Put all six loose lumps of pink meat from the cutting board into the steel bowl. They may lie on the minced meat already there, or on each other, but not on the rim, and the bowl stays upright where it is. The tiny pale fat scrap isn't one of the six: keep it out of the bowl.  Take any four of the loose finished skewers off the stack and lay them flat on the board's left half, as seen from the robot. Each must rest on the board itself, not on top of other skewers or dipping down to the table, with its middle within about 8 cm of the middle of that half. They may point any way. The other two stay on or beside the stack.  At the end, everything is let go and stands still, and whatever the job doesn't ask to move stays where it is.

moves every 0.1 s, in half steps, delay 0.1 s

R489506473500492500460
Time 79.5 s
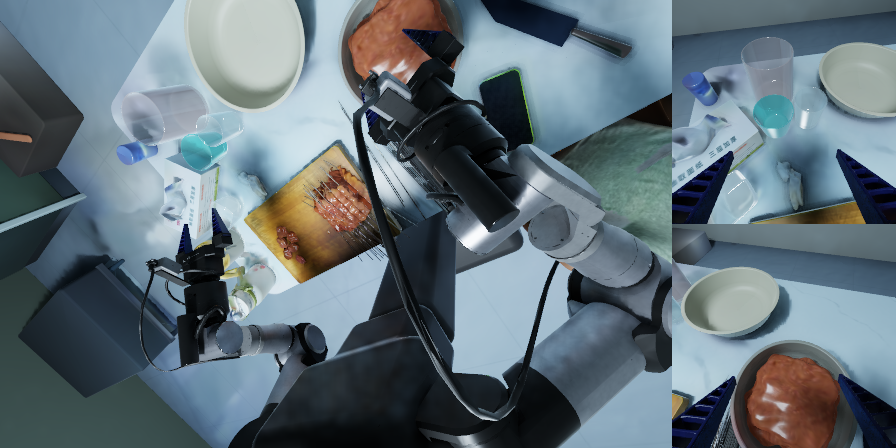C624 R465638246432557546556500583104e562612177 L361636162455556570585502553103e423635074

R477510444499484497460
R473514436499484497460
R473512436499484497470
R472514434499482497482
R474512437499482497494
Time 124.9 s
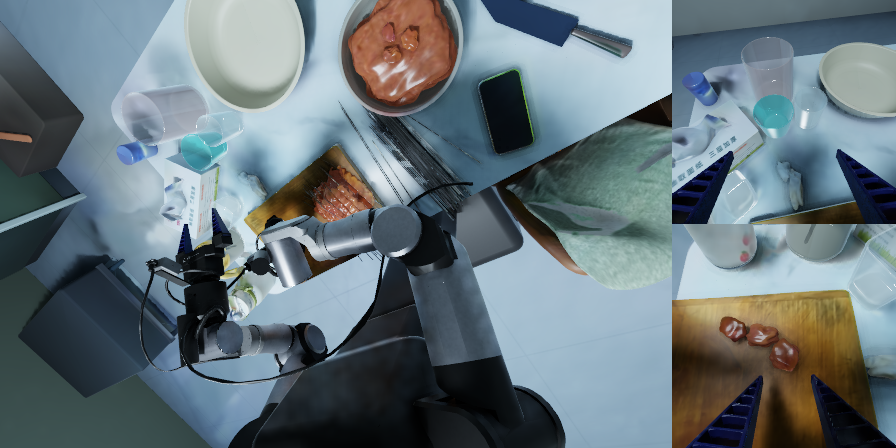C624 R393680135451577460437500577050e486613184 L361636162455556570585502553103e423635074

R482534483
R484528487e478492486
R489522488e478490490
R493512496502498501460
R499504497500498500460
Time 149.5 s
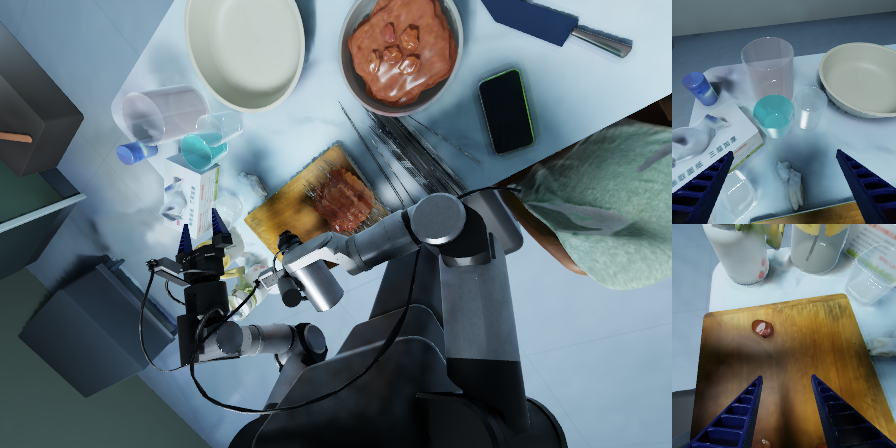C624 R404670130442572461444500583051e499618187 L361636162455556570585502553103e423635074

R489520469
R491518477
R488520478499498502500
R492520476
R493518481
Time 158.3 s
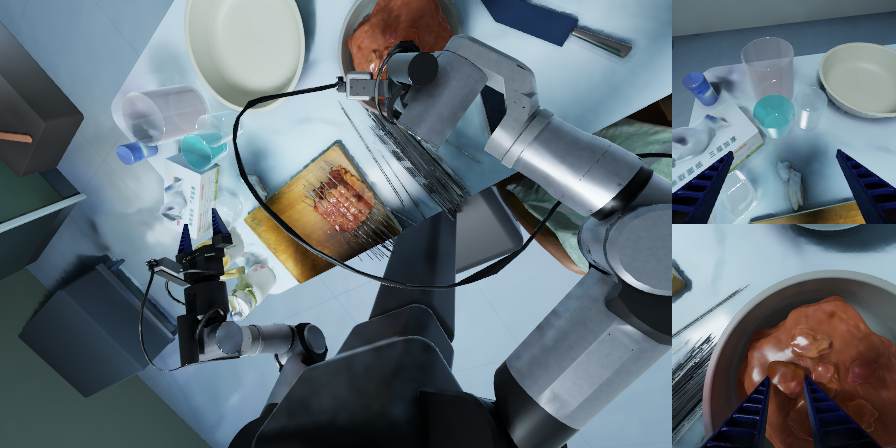C624 R462677239452588498497500600035e543588208 L361636162455556570585502553103e423635074

R500496500500500500513
R500496500500500500511
hold
hold
hold
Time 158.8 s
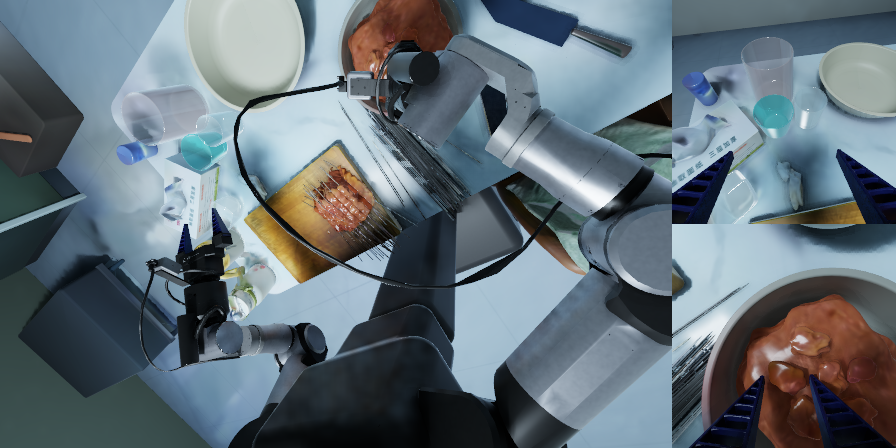C624 R462677239453588498497500600047e544588208 L361636162455556570585502553103e423635074

R489464476496508499500
R479428455492518502500
R465426436491520503468
R464442424487522501468
R464466424487522501481
R466484432490520501500
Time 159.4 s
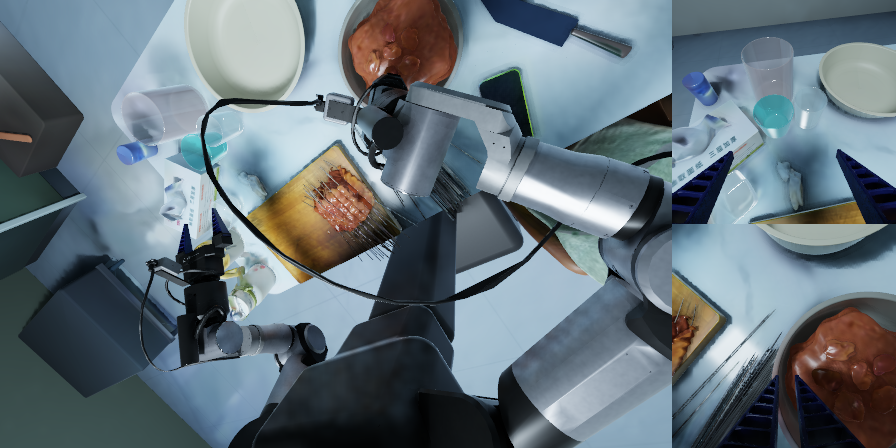C624 R456663225452588500517510598017e546582209 L361636162455556570585502553103e423635074

R471494435490518501500
R469496434489518502500
R470500432489520502500
R470502432490520501500e480538494
R470502432490518501500e476544493
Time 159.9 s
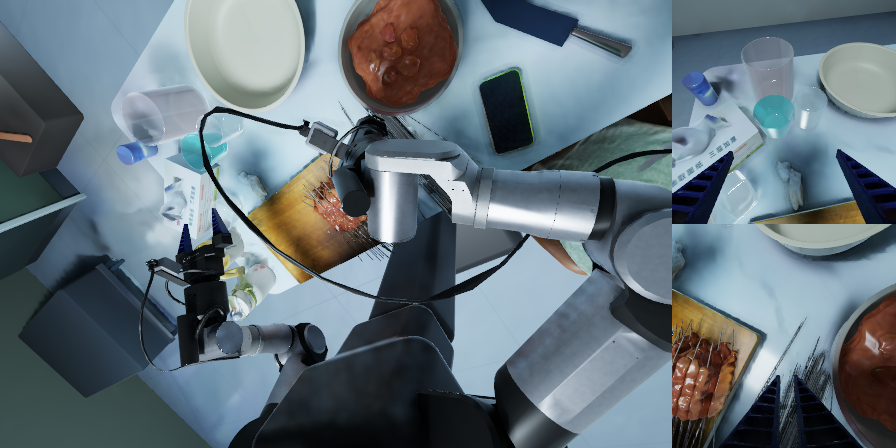C624 R449661211451587501535518592015e543585209 L361636162455556570585502553103e423635074

R469500431489520502500
R471500435489520502500
R472502434490520501500
R471502431488520499500
R469500431489518502500
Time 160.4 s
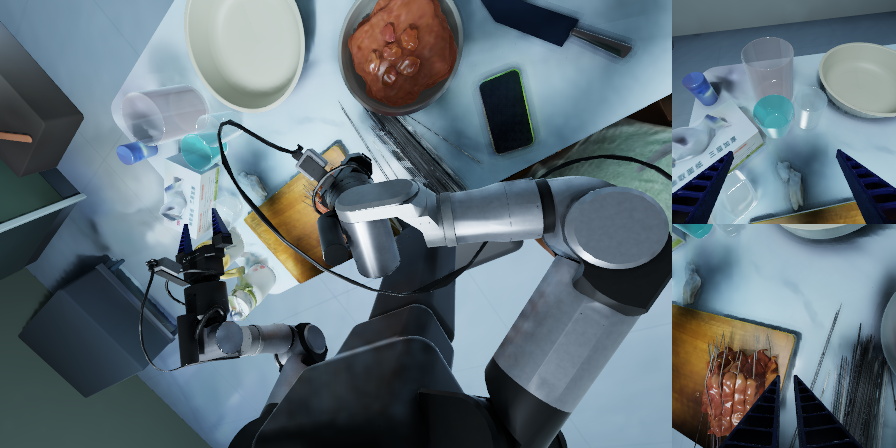C624 R440662193451587503555528579015e535596207 L361636162455556570585502553103e423635074

R471502435489518502500
R472504434490518501500
R473506439490518501500
R483504460494510501500
R489506469497506501500
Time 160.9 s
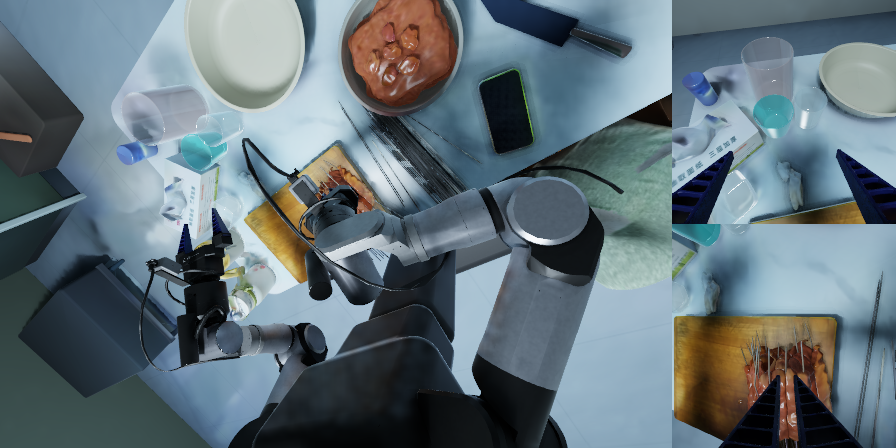C624 R433662178450587504567535566015e524606203 L361636162455556570585502553103e423635074

R488508468496506499500
R486508467
R489508476498504499500e484524480
R493506481e488522482
R494506484497504501500
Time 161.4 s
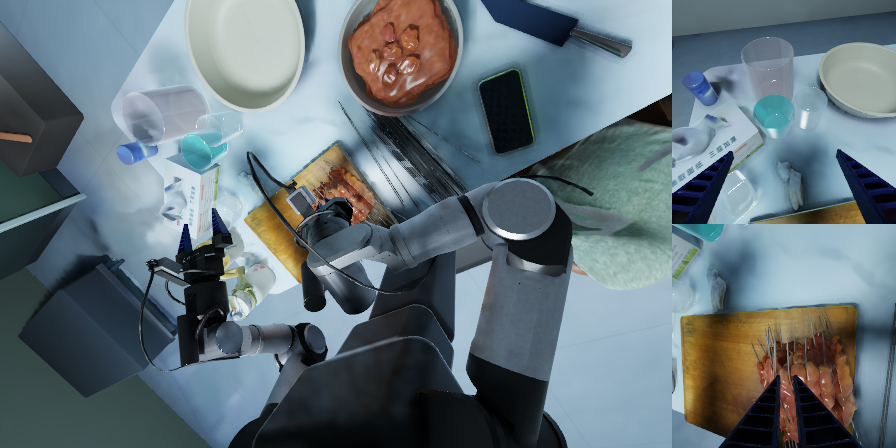C624 R430663171451587504569536562015e519611199 L361636162455556570585502553103e423635074

R494504487
R497506486498502499500
R496504488498504499500
R495504489
R497504491
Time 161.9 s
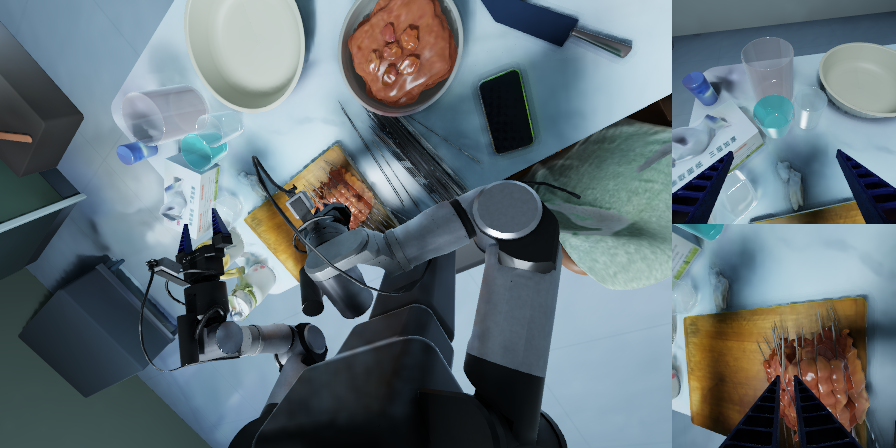C624 R429664168451587505571537559015e517613197 L361636162455556570585502553103e423635074

R499504494
hold
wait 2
Re497478519
Re490456537
Re486444543
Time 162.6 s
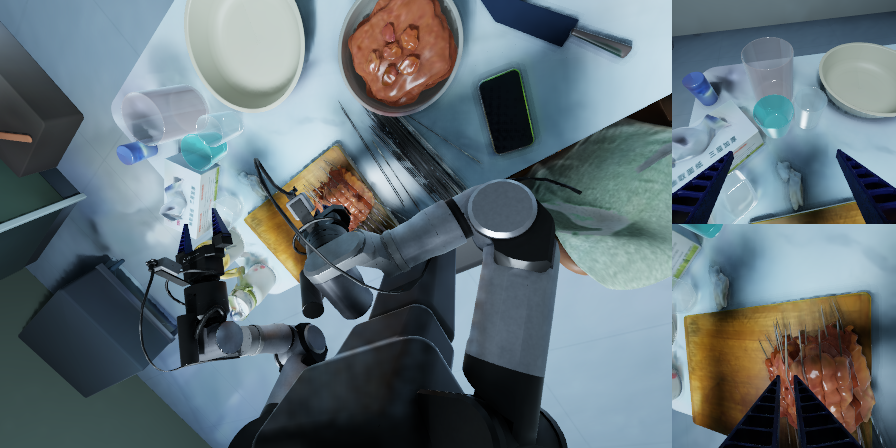C624 R428665166451587505572537559015e515611198 L361636162455556570585502553103e423635074

Re484438542
Re480430544
R502500504e477422542
R504500505e473416540
R504502508e471412536
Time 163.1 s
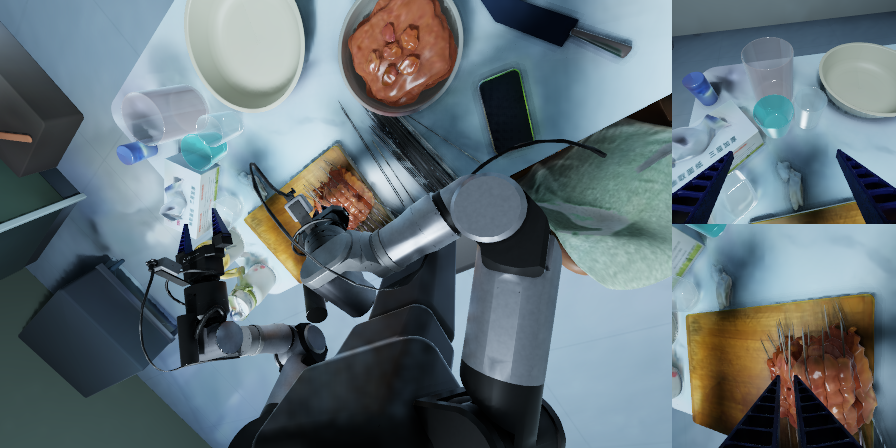C624 R428664166450587504571538560015e511599206 L361636162455556570585502553103e423635074

R506502506e467410531
R504502508e465408525
R506502509e465412520
R505502511
R504500508
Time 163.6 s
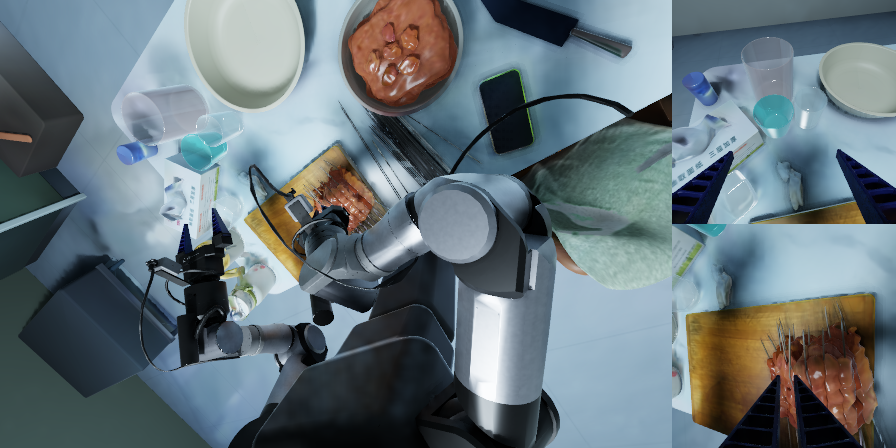C624 R428664166450587504570537560015e505585211 L361636162455556570585502553103e423635074

R504500505
R502500504
hold
hold
hold
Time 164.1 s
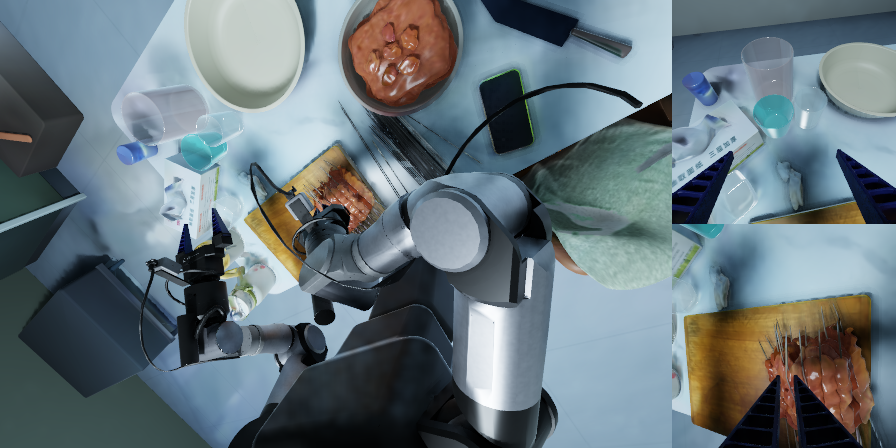C624 R428665167451587505571537560015e503581212 L361636162455556570585502553103e423635074

hold
hold
hold
hold
R492516502
R481532504497498501500
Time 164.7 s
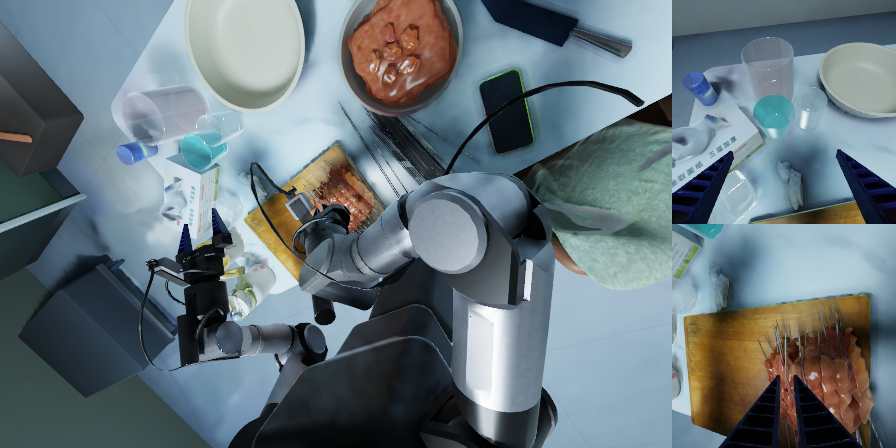C624 R428665167451587505571537559015e503581212 L361636162455556570585502553103e423635074

R479538506
R484534506
R492518502500500500485
R497506501500500500485
hold
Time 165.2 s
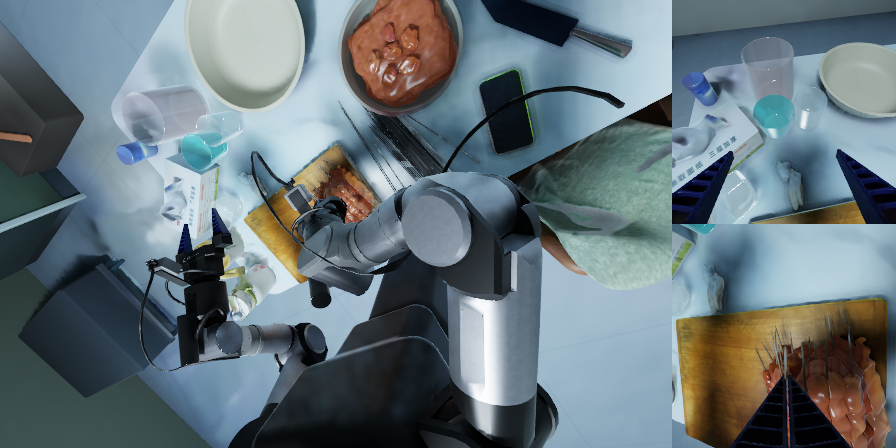C624 R424671167451587503571538559003e501584211 L361636162455556570585502553103e423635074

hold
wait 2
R500460500
R500416500
R494434501
R496478499
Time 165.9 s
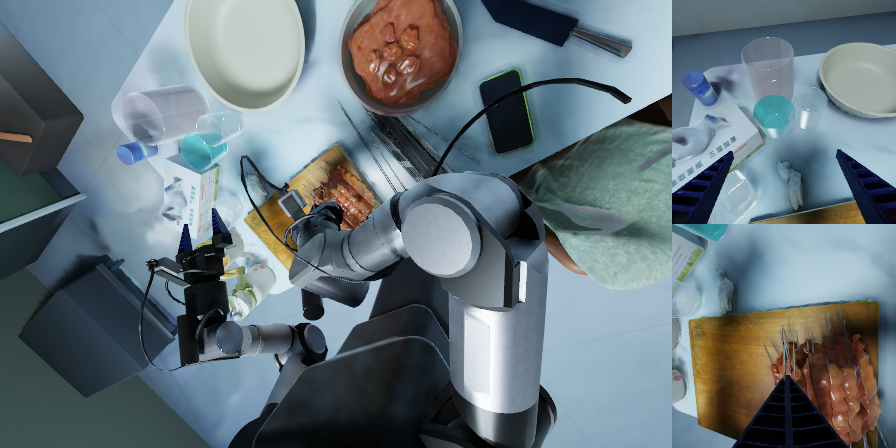C624 R424662167451587503571538559002e501579212 L361636162455556570585502553103e423635074

hold
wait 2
R476502486496506502500
R448504470489512505500
R446502469488512507500
R447504472488512507500
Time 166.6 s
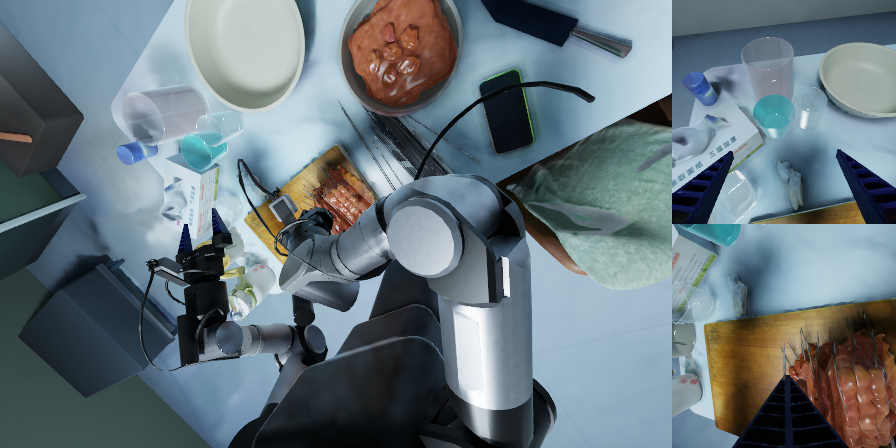C624 R418661163449586502573543554001e497581210 L361636162455556570585502553103e423635074

R441506466486514507500
R446504469487512506500
R448506470487514506500
R442510469484516509500
R448510470486514507500
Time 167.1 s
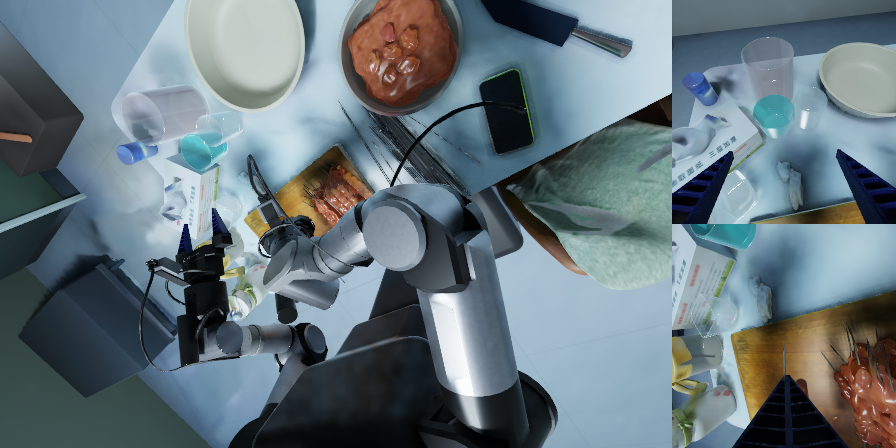C624 R404663155443582498575553539001e489588204 L361636162455556570585502553103e423635074

R449514471488512504500
R442518469489512505500
R452518475492510504500
R456528476493508503500
R452538475492508504500
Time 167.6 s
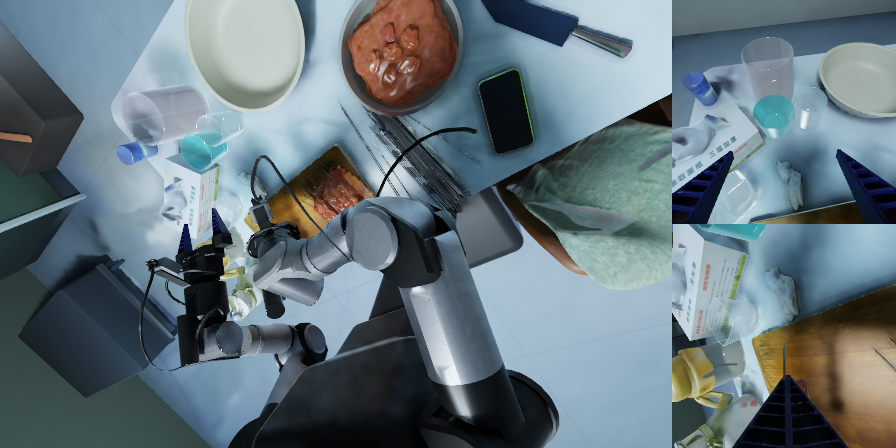C624 R390667147439579496576559527001e482596195 L361636162455556570585502553103e423635074

R459536478493506503500
R469538485494506501500
R471538486496506502500
R477538487496506502500
R481528490496504502500
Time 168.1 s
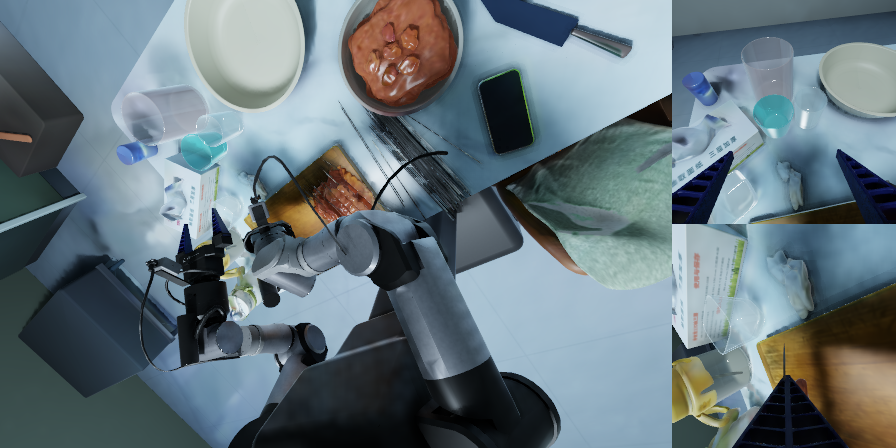C624 R381676142437577495575563520001e477602186 L361636162455556570585502553103e423635074

R486522493
R492520497
R496518499
R498516499e492496494
R497514498e492494494
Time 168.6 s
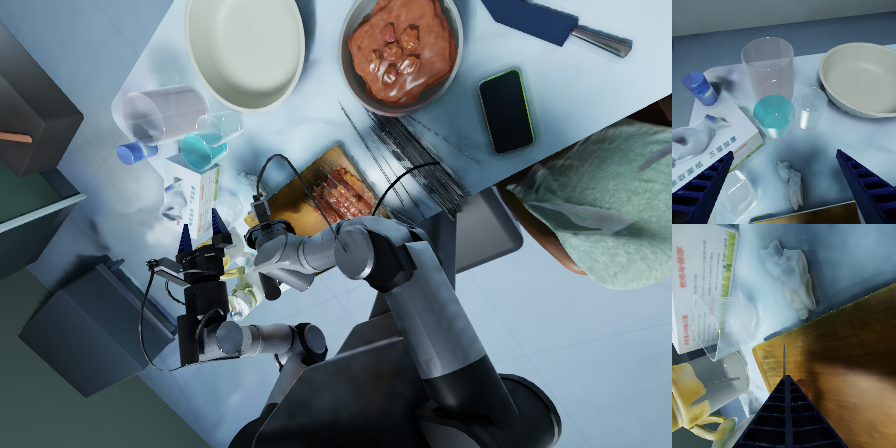C624 R378681140436577495575564518001e475605182 L361636162455556570585502553103e423635074

R496512499
R497512498
R498506499498502499514
R500500500498500499514
R500498500500500500510
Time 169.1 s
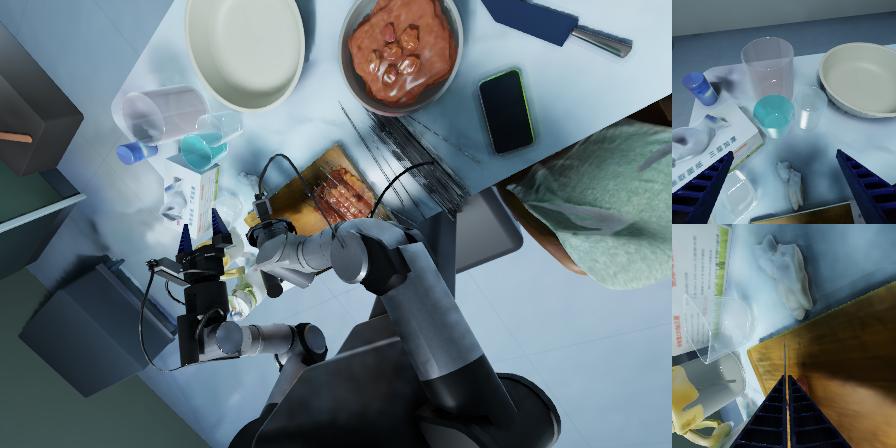C624 R378684140436577495575563517004e474605181 L361636162455556570585502553103e423635074

hold
hold
hold
hold
R531472511504496498500
R559444523508492496500
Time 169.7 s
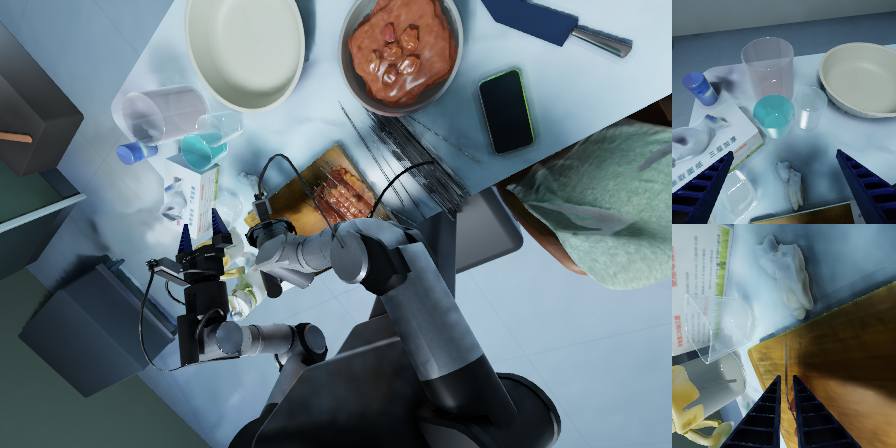C624 R379683140437577495576563518014e474604182 L361636162455556570585502553103e423635074

R561444528512488493500
R556460525513484492500
R551470531514484493500
R552472534514484493500
R554472534516482491500
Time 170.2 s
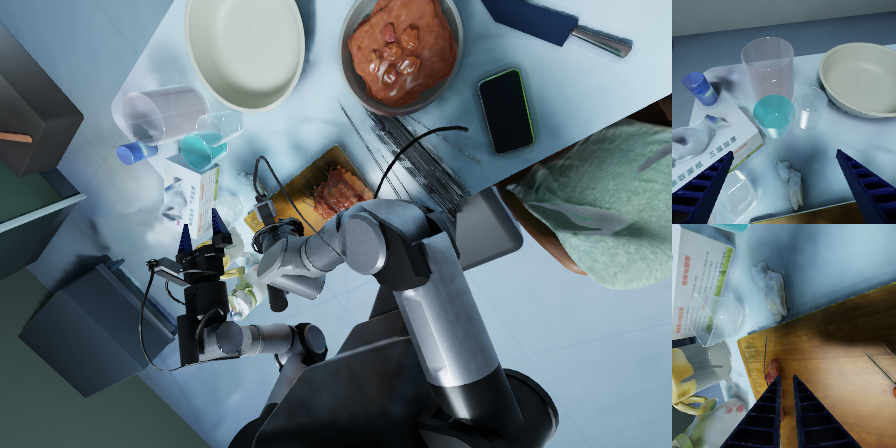C624 R394672148443582497577555533014e480594196 L361636162455556570585502553103e423635074

R552474534516484491500
R554480534516484491500
R558484536516484491500
R556486535514486493500
R556490535513486492500
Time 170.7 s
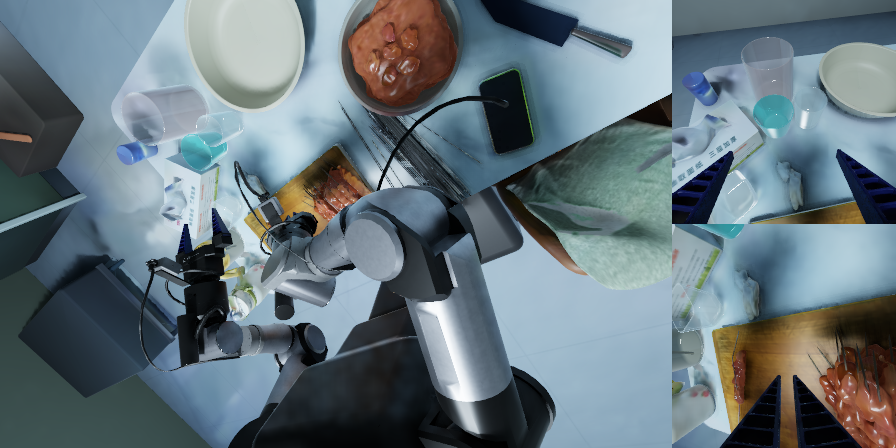C624 R408667158450587501575543550014e486583204 L361636162455556570585502553103e423635074

R561494535513486492500
R553494535512488493500
R534498520508492496500
R526500515507494497500
R529502517507492497500
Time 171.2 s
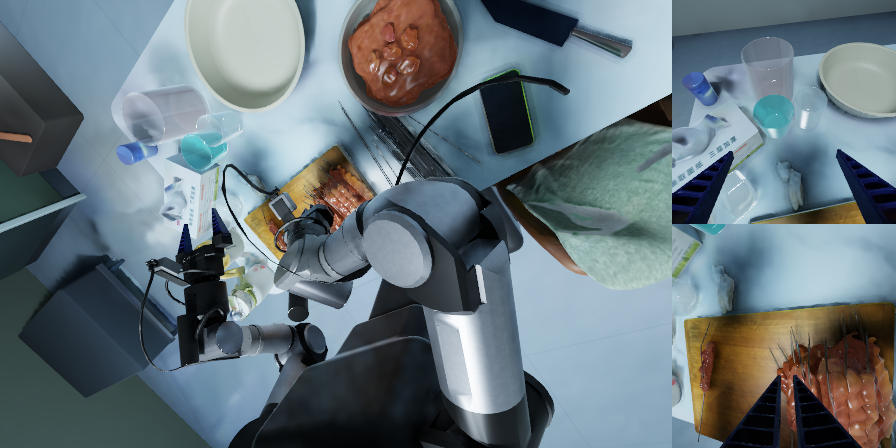C624 R421666165455589505572533561014e492577209 L361636162455556570585502553103e423635074

R528502519506494494500
R522500514505496496500
R517500511504496498500
R515502510504496498500
R512500508
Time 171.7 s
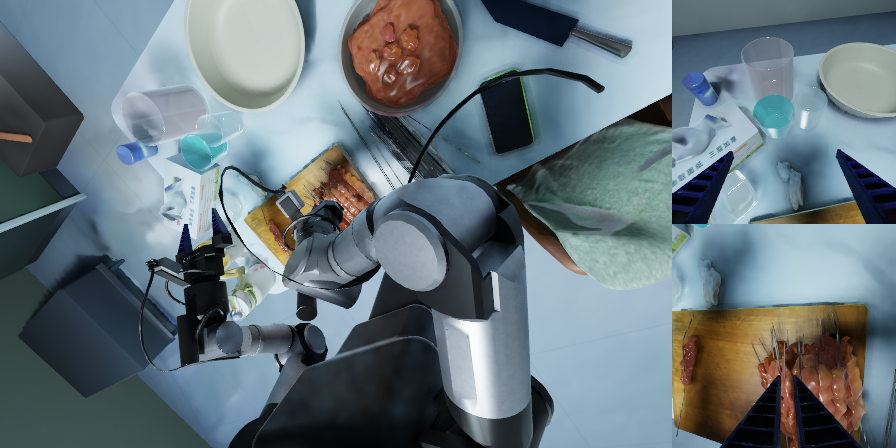C624 R427666169457590506570529565014e496575211 L361636162455556570585502553103e423635074

R512500508503496499500
R511500509
R512500508503498499500
R507500504
hold
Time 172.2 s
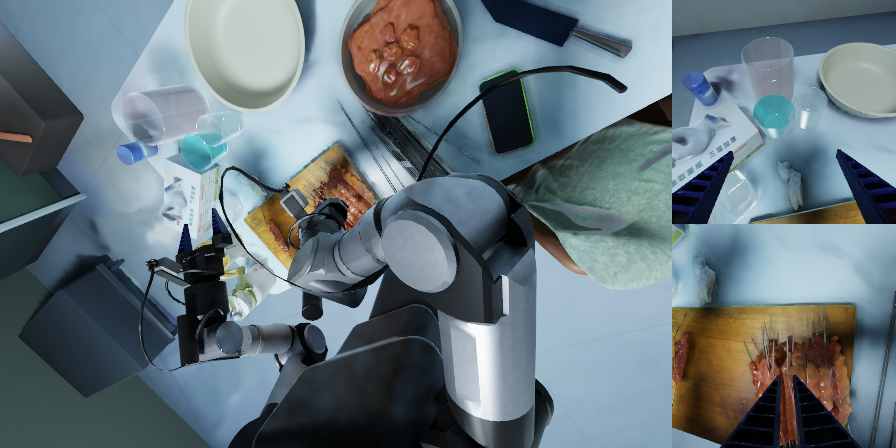C624 R429666170458590507569527567014e497574211 L361636162455556570585502553103e423635074

hold
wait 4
R493518500
R484534502
R487538501
R489532502
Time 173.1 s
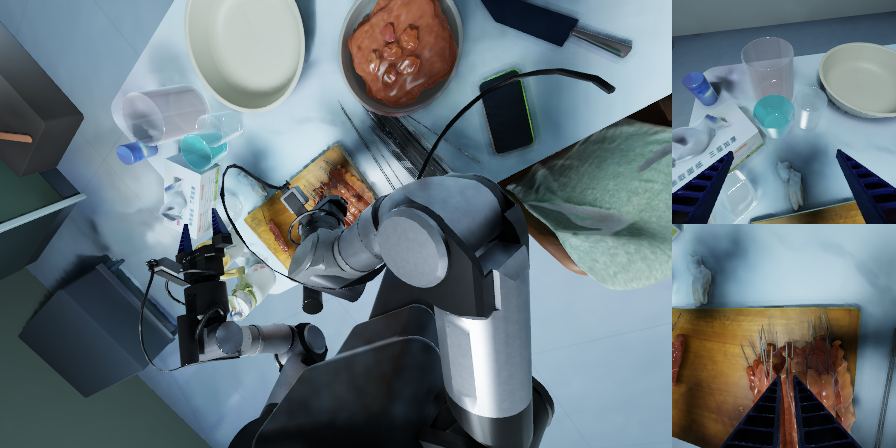C624 R428670171458590508569527567014e496576211 L361636162455556570585502553103e423635074

R493518500501500498486
R498508499501500498486
hold
hold
hold
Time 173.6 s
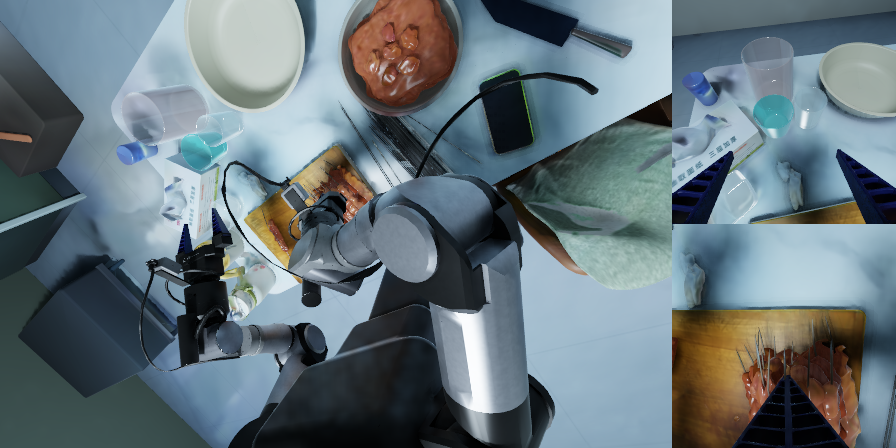C624 R426673171458591508569526567002e495578210 L361636162455556570585502553103e423635074

hold
R498458499
R498416499
R493434500
R497480498
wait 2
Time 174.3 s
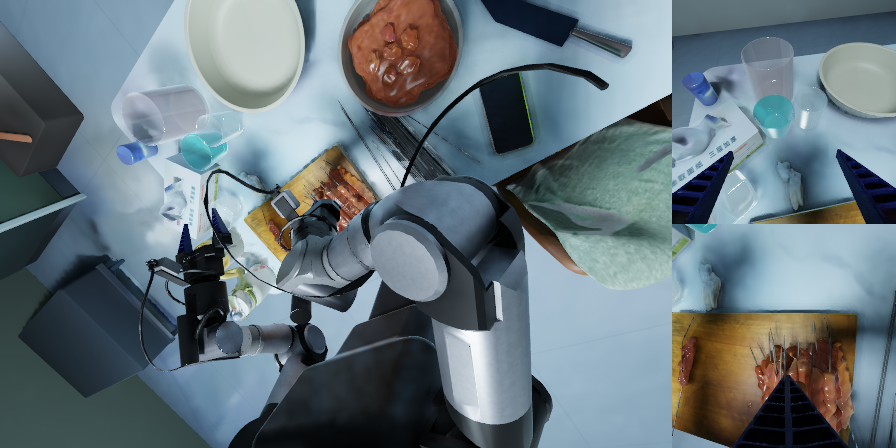C624 R426663171458591508569526567001e494572210 L361636162455556570585502553103e423635074

hold
R475500483494506501500
R450502467491510503500
R439502465489512505500
R442506464487514506500
R438506464487516506500
R439506465488516504500
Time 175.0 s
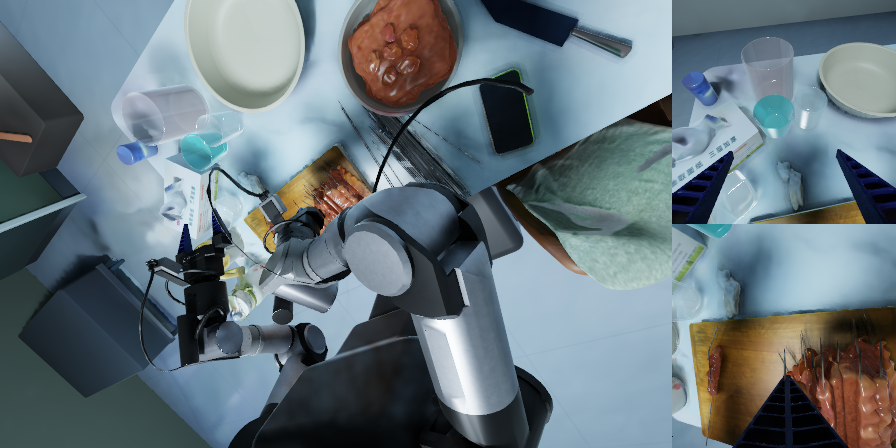C624 R414664163456590505575533558001e487576206 L361636162455556570585502553103e423635074

R439508465487516506500
R441512463487516506500
R444514465487516506500
R444520468489512505500
R444528468493508503500
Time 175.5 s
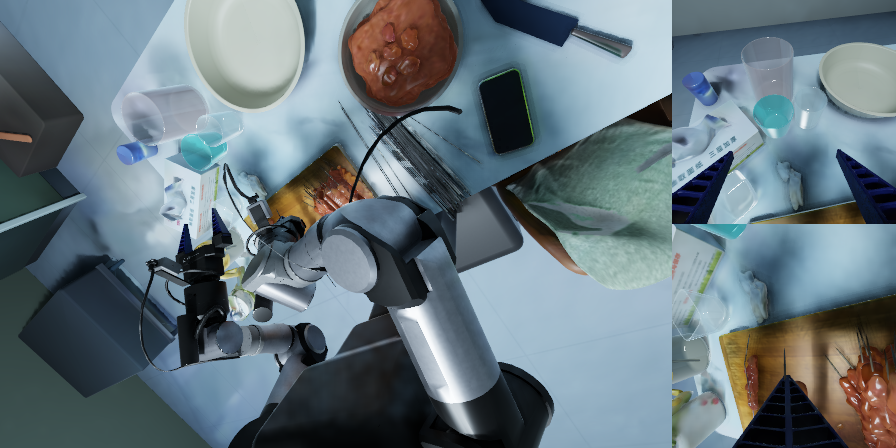C624 R399667153453588501580542543001e477584198 L361636162455556570585502553103e423635074

R446528469494506501500
R454534475494506501500
R463538483496508502500
R471536486496506502500
R477530487494504501500
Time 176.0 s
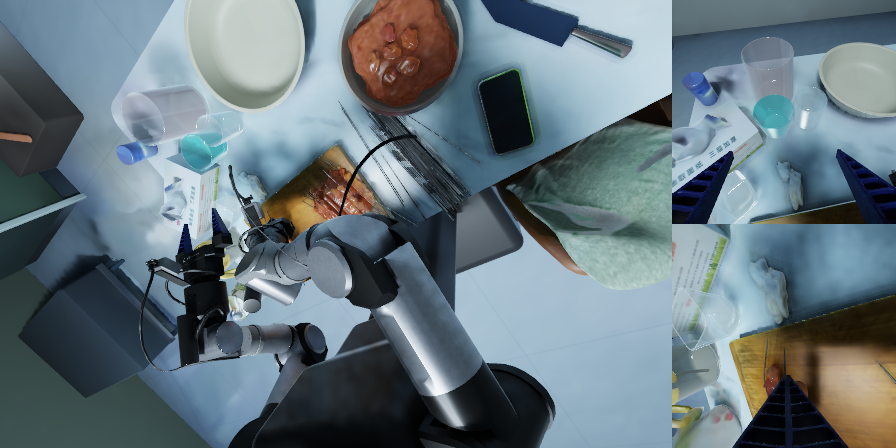C624 R388676146451587499581546537001e470591188 L361636162455556570585502553103e423635074

R484522492
R491520496
R493518496
R497516498
R497514498500502500500
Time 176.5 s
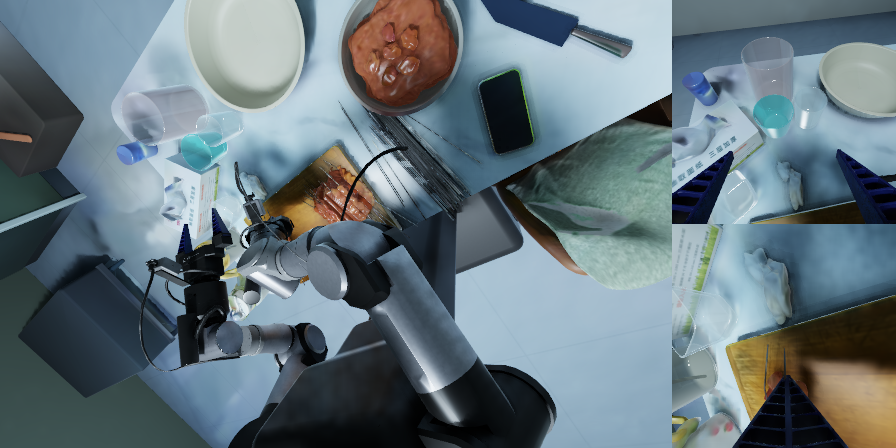C624 R385681144451587499581546535001e469594183 L361636162455556570585502553103e423635074

R496514499
R495512497
R496510499
R498504499499500502514
R498498499499500502514
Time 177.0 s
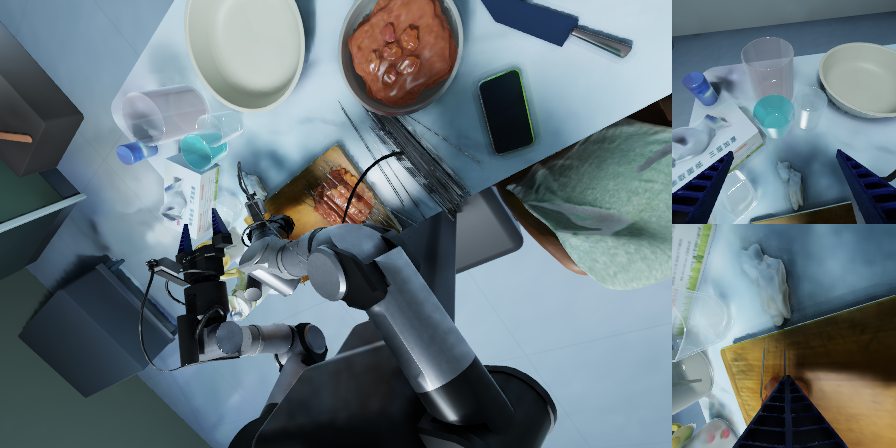C624 R384684144451587499582546534003e468596181 L361636162455556570585502553103e423635074

R500498500500500500510
hold
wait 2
R525468509501498498500
R550440519505496496500
R554442526509492497500
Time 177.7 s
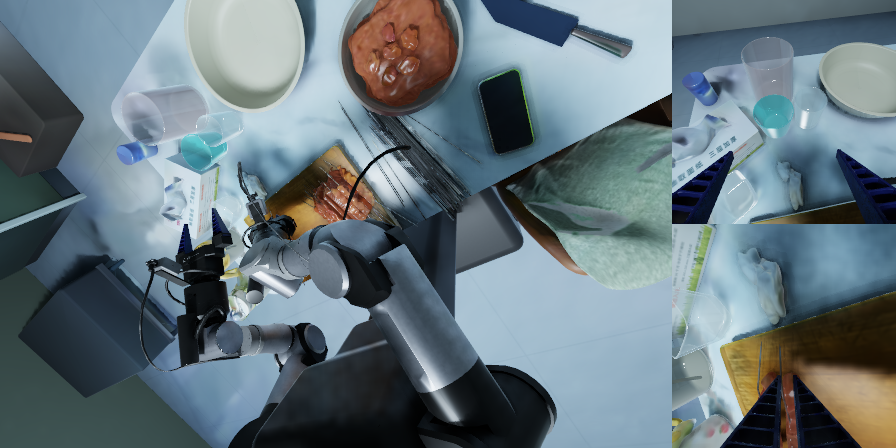C624 R387680146452588500582545535014e470594185 L361636162455556570585502553103e423635074

R554460526511488495500
R549472530509490494500
R548474532511490495500
R553474535512490493500
R552476534512490493500
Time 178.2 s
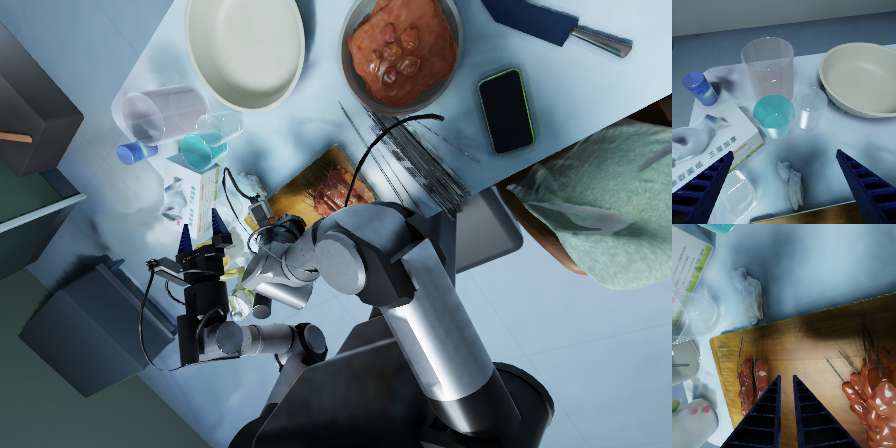C624 R401671154456590504581537545014e476584196 L361636162455556570585502553103e423635074

R552482534511490495500
R558488536511490495500
R556492535510490492500
R554496534510490492500
R555500536511492495500
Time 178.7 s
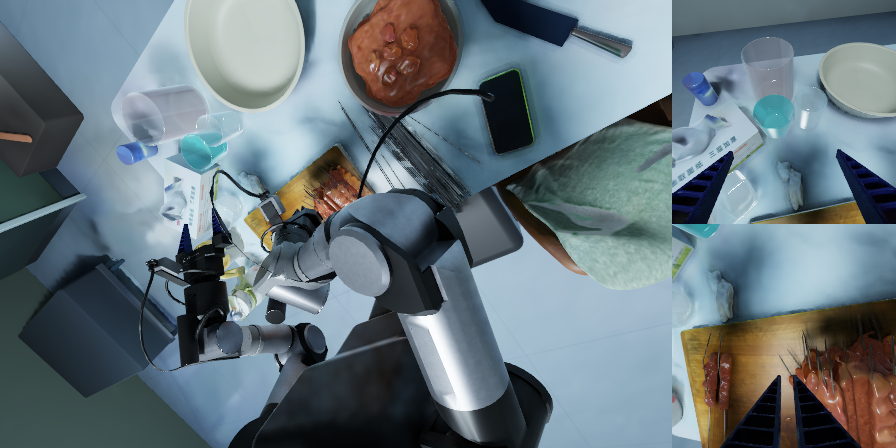C624 R415667163461592509578528555014e483578204 L361636162455556570585502553103e423635074

R553502533509492497500
R533502519505494496500
R526504515505496496500
R527506518504496498500
R528506516504496498500
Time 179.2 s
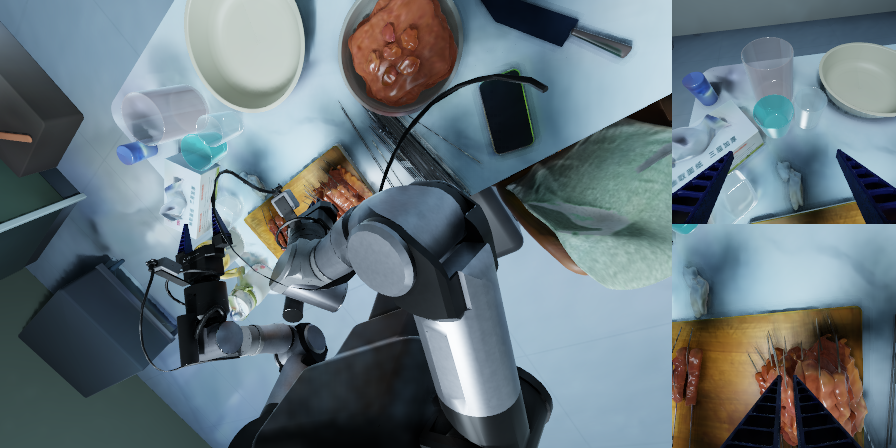C624 R425667170463592513576522561014e489575208 L361636162455556570585502553103e423635074

R523506513
R518504509502498497500
R514504507
R513504506503498499500
R512504508
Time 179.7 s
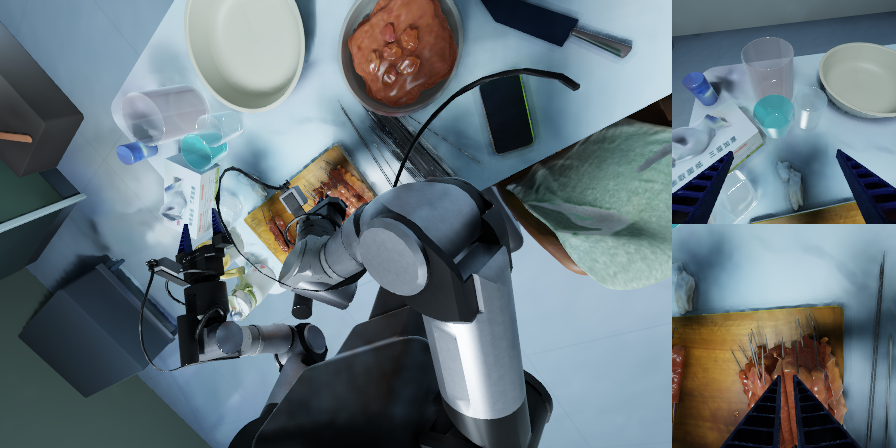C624 R430668173464592514575519563014e492574209 L361636162455556570585502553103e423635074

R514504507501498498500
R512502508
R508502503
hold
hold
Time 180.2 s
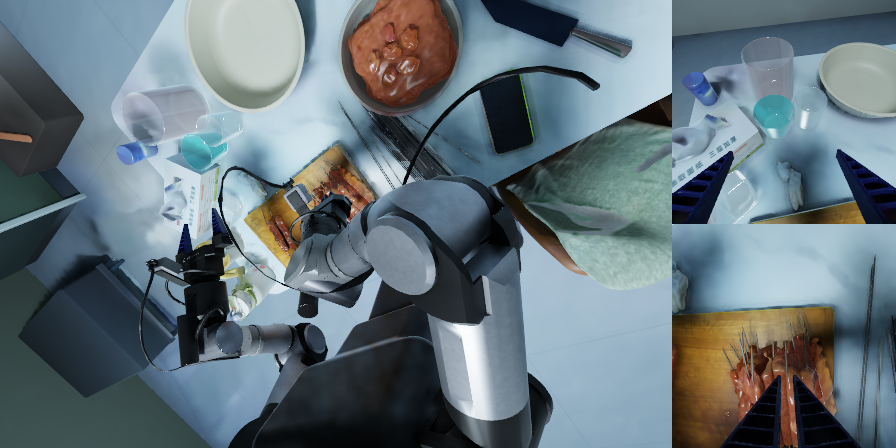C624 R432669174465592515575518564014e494574210 L361636162455556570585502553103e423635074

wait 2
R493518503
R487536506501498498500
R488538507
R488532507
R493518503500500500486
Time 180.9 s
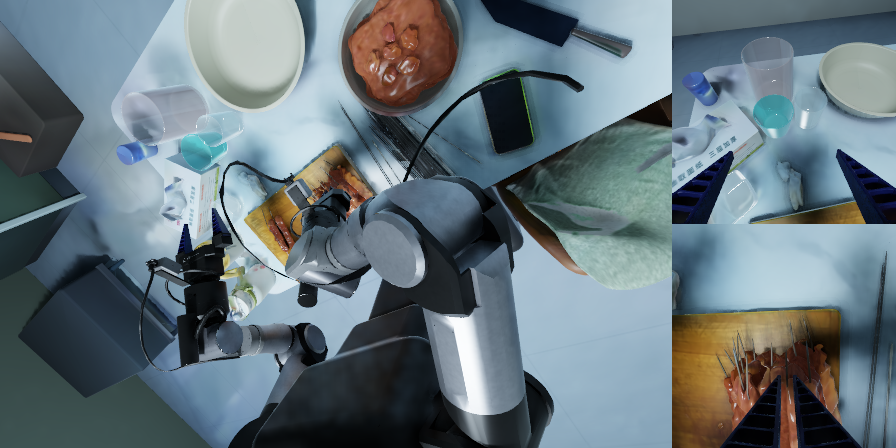C624 R430675175465593515574517565014e492577209 L361636162455556570585502553103e423635074

R497506501500500500486
hold
hold
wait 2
R500458500
R500416500
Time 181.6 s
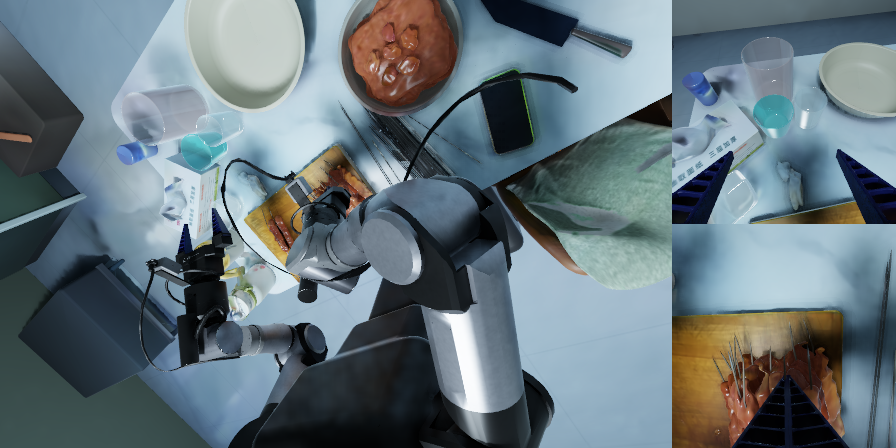C624 R429677175465593515574517565002e492578208 L361636162455556570585502553103e423635074

R493436503
R494480501
hold
hold
R478500483496506502499
R453500466491512503499
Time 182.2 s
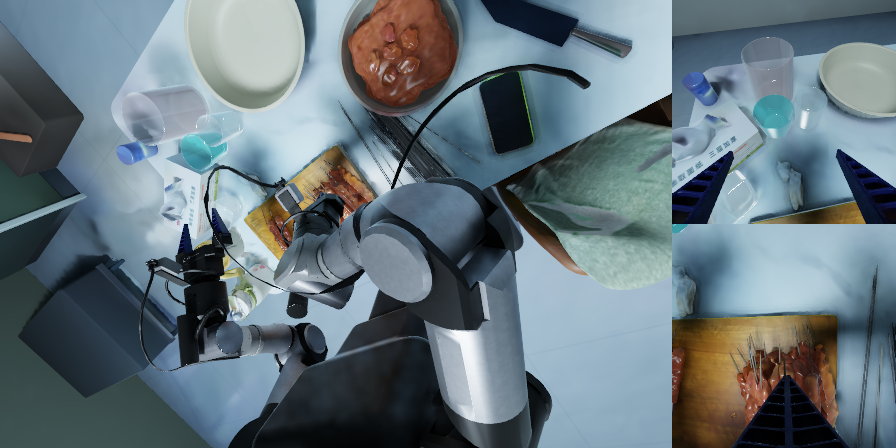C624 R428666175465592515574518564002e492572209 L361636162455556570585502553103e423635074

R447500465488514504499
R444502468488516504499
R441504463485518504499
R445504464485516504499
R448508466488516504499
